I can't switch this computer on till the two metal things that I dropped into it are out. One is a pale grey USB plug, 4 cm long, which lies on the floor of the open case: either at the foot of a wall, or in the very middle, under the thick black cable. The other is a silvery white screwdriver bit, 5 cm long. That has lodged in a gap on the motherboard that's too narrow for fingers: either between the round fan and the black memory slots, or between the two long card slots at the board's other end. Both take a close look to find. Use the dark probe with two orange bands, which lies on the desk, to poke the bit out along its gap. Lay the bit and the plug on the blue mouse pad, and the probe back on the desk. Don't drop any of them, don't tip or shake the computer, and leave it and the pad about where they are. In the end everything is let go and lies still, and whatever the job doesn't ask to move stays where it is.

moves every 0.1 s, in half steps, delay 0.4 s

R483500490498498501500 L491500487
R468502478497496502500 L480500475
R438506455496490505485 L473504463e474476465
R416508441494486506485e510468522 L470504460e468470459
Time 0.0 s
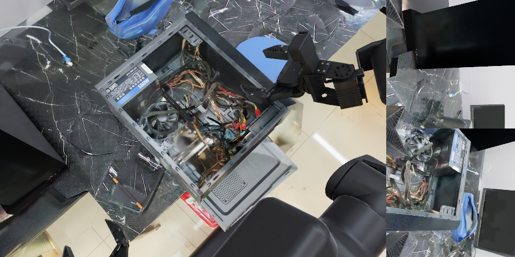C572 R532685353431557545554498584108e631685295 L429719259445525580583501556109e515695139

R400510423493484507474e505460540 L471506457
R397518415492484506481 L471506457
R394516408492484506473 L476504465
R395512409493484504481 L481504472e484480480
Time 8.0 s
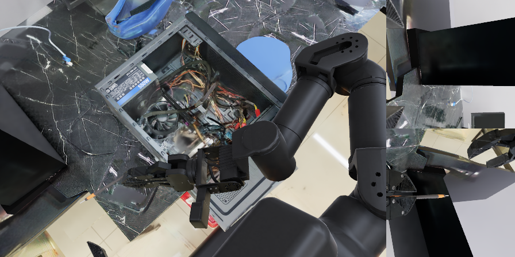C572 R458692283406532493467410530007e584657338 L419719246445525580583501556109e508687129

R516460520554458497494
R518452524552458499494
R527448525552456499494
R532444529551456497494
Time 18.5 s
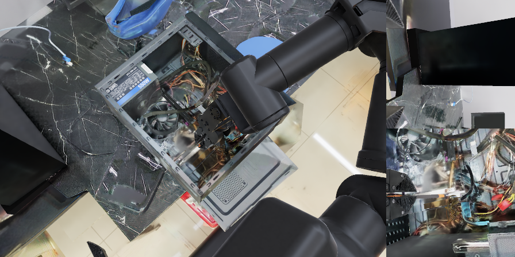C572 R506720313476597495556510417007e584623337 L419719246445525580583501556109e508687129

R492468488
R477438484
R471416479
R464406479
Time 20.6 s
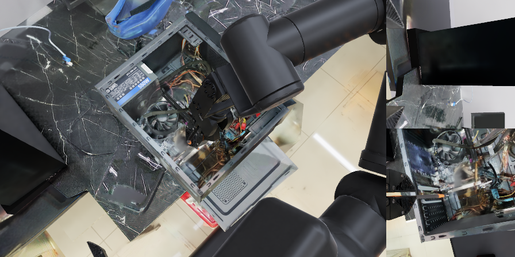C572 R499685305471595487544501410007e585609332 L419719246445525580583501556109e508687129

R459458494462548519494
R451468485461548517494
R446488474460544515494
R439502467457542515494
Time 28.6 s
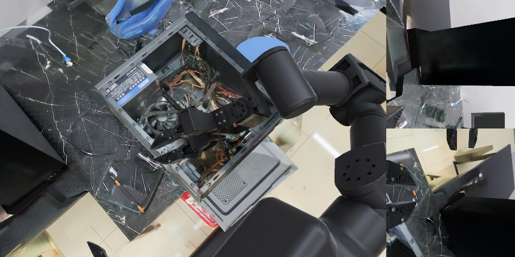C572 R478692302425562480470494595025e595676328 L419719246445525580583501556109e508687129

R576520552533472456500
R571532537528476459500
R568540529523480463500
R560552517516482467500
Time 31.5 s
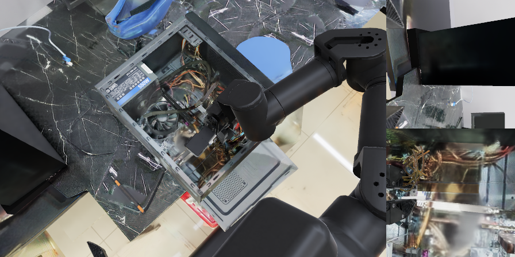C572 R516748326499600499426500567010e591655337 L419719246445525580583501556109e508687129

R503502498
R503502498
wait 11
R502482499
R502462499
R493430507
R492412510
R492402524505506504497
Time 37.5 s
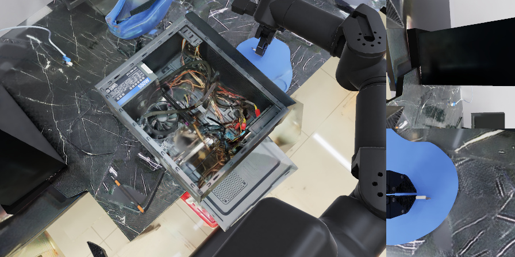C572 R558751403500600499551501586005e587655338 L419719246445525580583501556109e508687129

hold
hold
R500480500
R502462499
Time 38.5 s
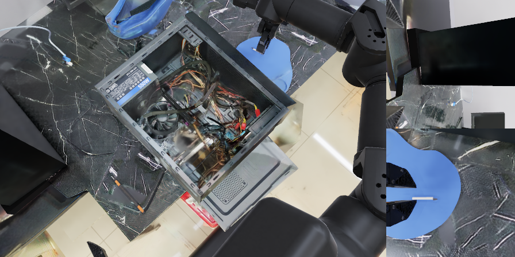C572 R558740402500600498550502586022e591650338 L419719246445525580583501556109e508687129

R514394467509482513500
R509406463511482517500
R502422457510482522500
R495434453510482525500
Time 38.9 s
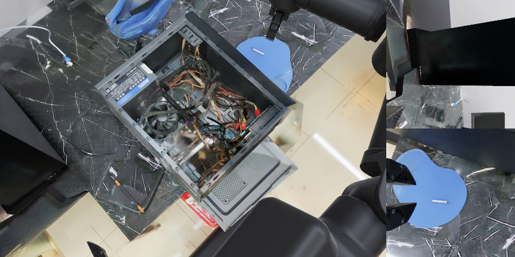C572 R560714398498600498541503591029e602639335 L419719246445525580583501556109e508687129

R484448448510484525500
R474456447508486526500
R464466443506488527500
R456474443507492529500
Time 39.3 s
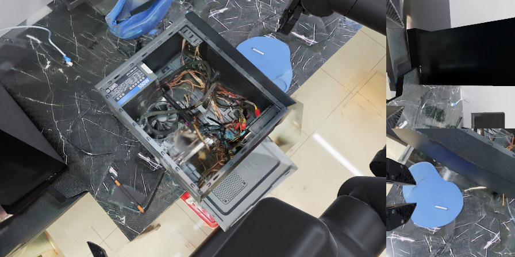C572 R562696390485599503528501596030e618636328 L419719246445525580583501556109e508687129

R445484440506496527500
R439488438505500525500
R432498432505504521500
R429504434503510519500e507502493
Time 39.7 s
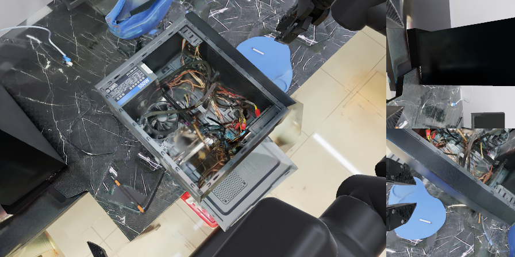C572 R556689378466594506519501598030e629639319 L419719246445525580583501556109e508687129

R427510436500514514500e502492499
R430520436501520512500
R435530433500526507500
R440540429498530504500
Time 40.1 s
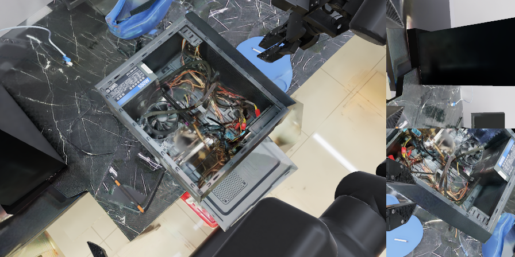C572 R542688365450586510521501598030e633643315 L419719246445525580583501556109e508687129

R450552430496534498500
R461562432494534494500
R476568439494532494500
R483572446494532494500
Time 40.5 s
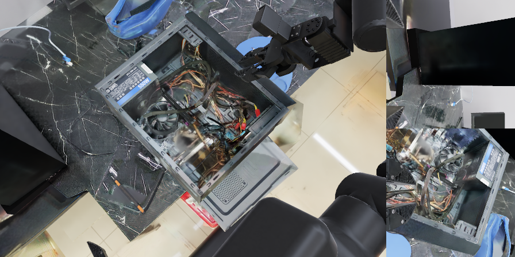C572 R528691354445581520536501593030e633642316 L419719246445525580583501556109e508687129

R489576455494526492500
R493578464494522492500
R492582484496514493500
R488588493496508493500
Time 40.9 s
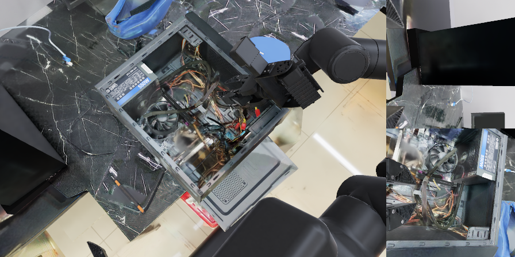C572 R520701344453582533560502580030e630642319 L419719246445525580583501556109e508687129

R487582506497506495500
R488576508
R493556507e477522513
R497540502e486520507
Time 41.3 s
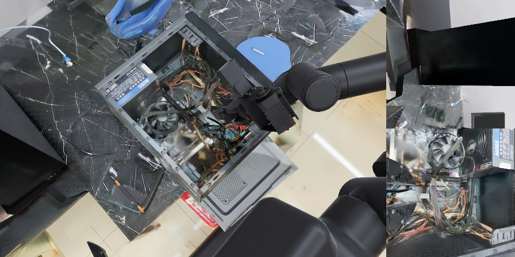C572 R517716340461584538571502570030e623642325 L419719246445525580583501556109e508687129

R500522500
R502508499
hold
hold
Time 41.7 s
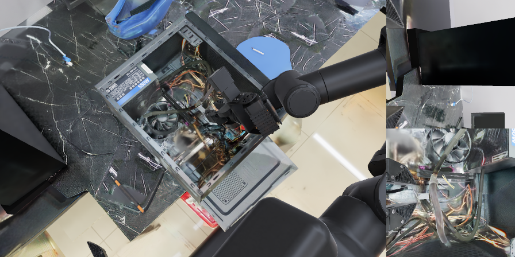C572 R514728342463585538572501569030e616644329 L419719246445525580583501556109e508687129

R493516507496502498500
R486530515494500494500
R476550526490500490500
R471566532488500486500
R474566530492500488500
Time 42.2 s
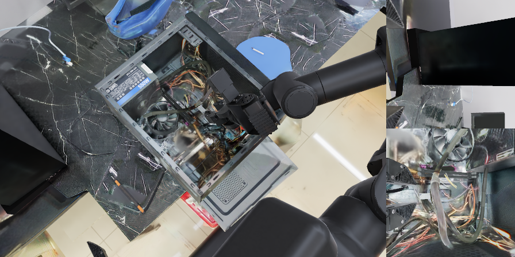C572 R514730342464586537573501569030e614645330 L419719246445525580583501556109e508687129

R481560522496500493500
R491548511
R494534509
R497518502499500498470
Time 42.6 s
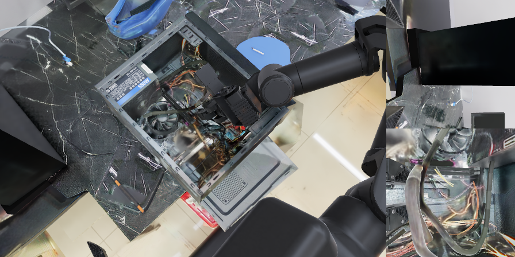C572 R508740348469590531573501568030e604646335 L419719246445525580583501556109e508687129

R502508499499500498470e502512499
R503504498500500500480e505510497
R504504499500500500489
R503502498499500498489
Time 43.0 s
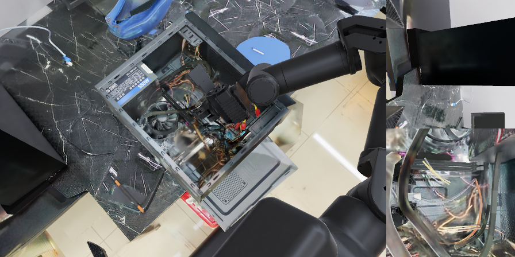C572 R506748351471591530573501568025e598648337 L419719246445525580583501556109e508687129

R503502498499500498489
R503502498
hold
hold
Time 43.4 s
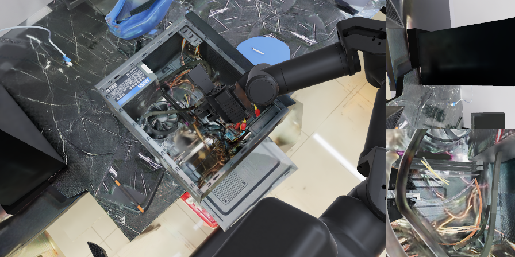C572 R505749351471591530573501568012e598649337 L419719246445525580583501556109e508687129

hold
R510488490
R518474480
R523450470499500498490
R529436464496500498490
R525414466
R524398472
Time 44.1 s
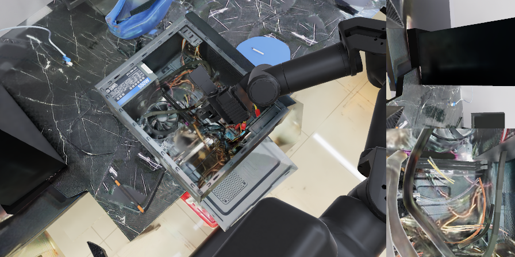C572 R508748349472591529573500568012e600649336 L419719246445525580583501556109e508687129

R523378480503498505490
R524366489506496508490
R527358515510496515490
R534360535515494519490
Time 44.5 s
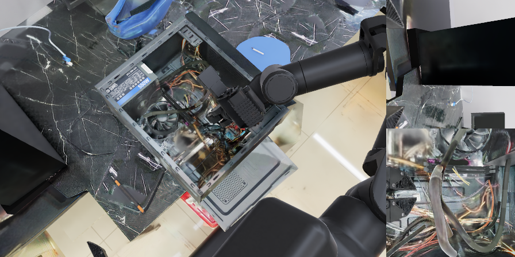C572 R516735341475593527573500568012e609645333 L419719246445525580583501556109e508687129

R545374563518496519490
R555388578516496520490
R567414599514500517490
R576436613513504513490e545486445
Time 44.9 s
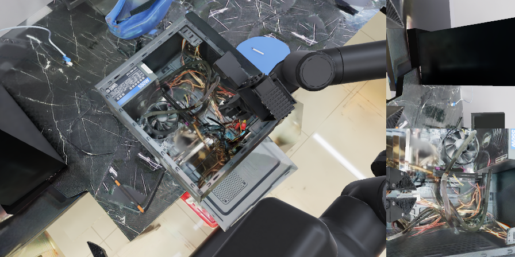C572 R523710339470591529570501571012e622640325 L419719246445525580583501556109e508687129

R582466614509506506490e532480459
R591494613506506498490
R586524606501504497490
R581540602498502497490
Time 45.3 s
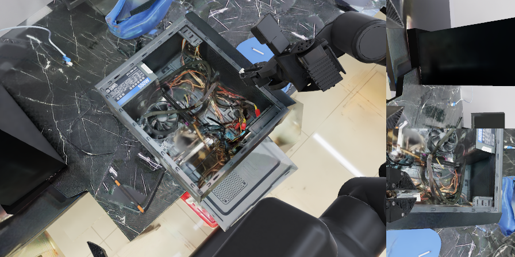C572 R535691355459584536567502574012e636641313 L419719246445525580583501556109e508687129

R574568588494500492490
R565584579493498490490
R550606560489494491490
R541618550489494491490e475492531
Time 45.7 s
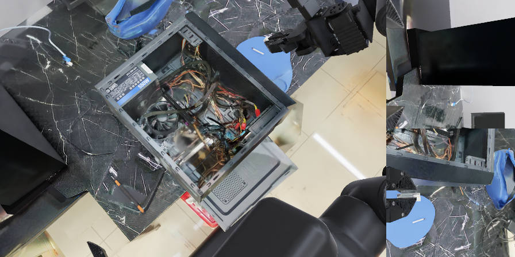C572 R553693378460583539568499573012e639639308 L419719246445525580583501556109e508687129

R528630534489494491490e470494535
R524636525490492492490
R515624514492494496490
R510610508493496497490
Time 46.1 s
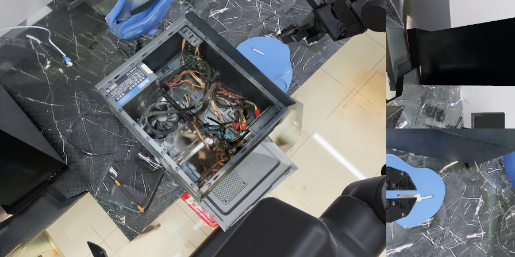C572 R566711394465587533566498575012e636640312 L419719246445525580583501556109e508687129

R502582506
R501564504
R497542502
R497528502
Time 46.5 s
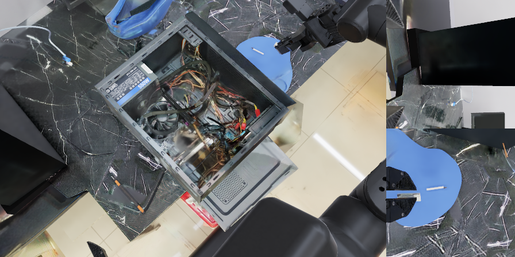C572 R570737399467590527562500578012e630641318 L419719246445525580583501556109e508687129

R496510505
R495500503
R497498502
R497498502
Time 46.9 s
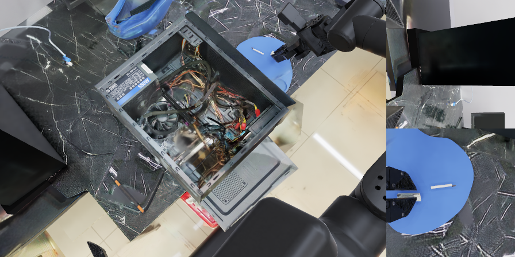C572 R570749399467591525562500579012e626644322 L419719246445525580583501556109e508687129

R496498501
R496498501
R497498502
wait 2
R498498501500500500518
R498498501500500500518
R498500501500500500515
R498500501500500500506
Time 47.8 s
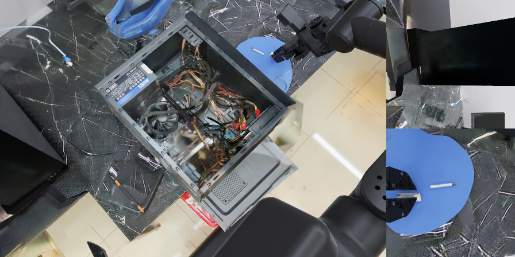C572 R570750400467591525562500579012e626644322 L419719246445525580583501556109e508687129

hold
hold
hold
hold
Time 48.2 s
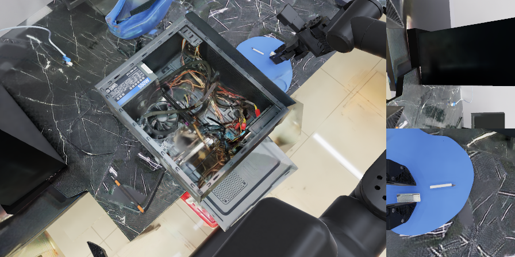C572 R570750400467591525561500579028e626644322 L419719246445525580583501556109e508687129

R503482498
R504466495
R508432494502500499508
R514410488502500499508
R516400492502500503518
R519404492502498503515
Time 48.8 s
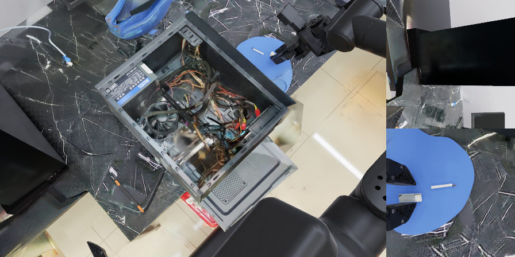C572 R570748399467591525562501579029e627643321 L419719246445525580583501556109e508687129

R518420495503500501518
R513432494503500501512
R508454494501498502510
R506468498501500502506
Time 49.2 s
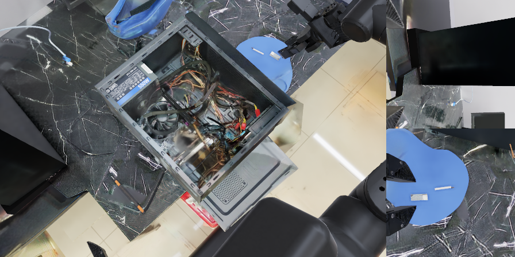C572 R574731396468592524562501579042e633640316 L419719246445525580583501556109e508687129

R504484499
R500494500
hold
hold
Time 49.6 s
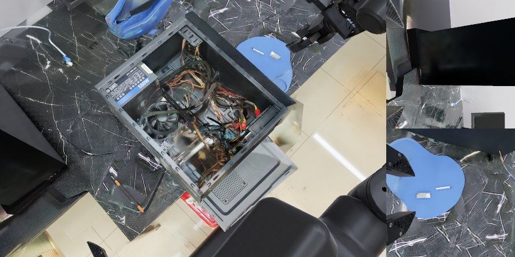C572 R577720395467591525562501579057e636638312 L419719246445525580583501556109e508687129

hold
hold
hold
hold
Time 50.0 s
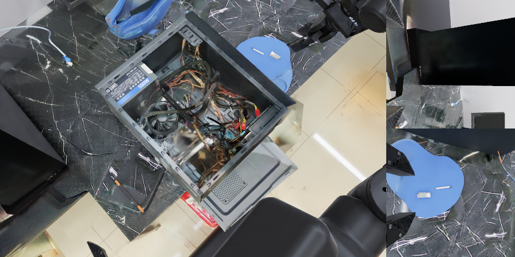C572 R577718395467591525562501579059e636638312 L419719246445525580583501556109e508687129

hold
hold
hold
hold
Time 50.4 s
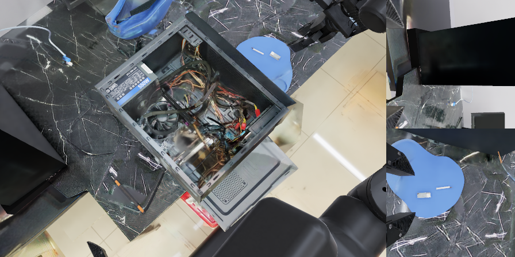C572 R577718395467591525562501579059e636638312 L419719246445525580583501556109e508687129

hold
hold
hold
hold
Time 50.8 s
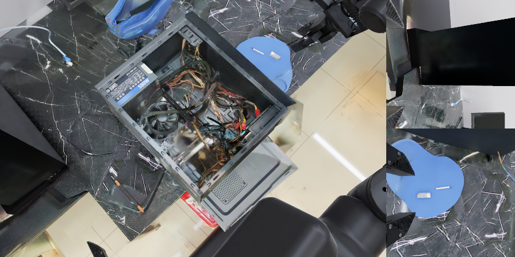C572 R577718395467591525562501579059e636638312 L419719246445525580583501556109e508687129

done
